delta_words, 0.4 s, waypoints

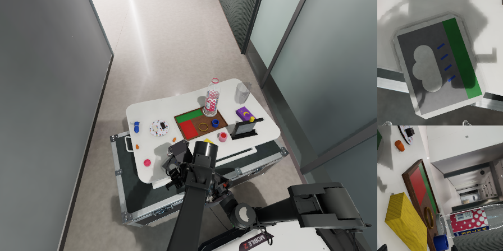R 84 646 207, -49 3 87, 25 -95 17, 37. L -18 578 205, -29 86 43, 84 0 55, 45. Camera 709, 0 83 56, 100 0 0

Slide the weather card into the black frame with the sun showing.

R left 61 down 59 near 26 tipaway 10 ccw 2 tipright 14 close 1 L right 0 tipaway 0 close 1
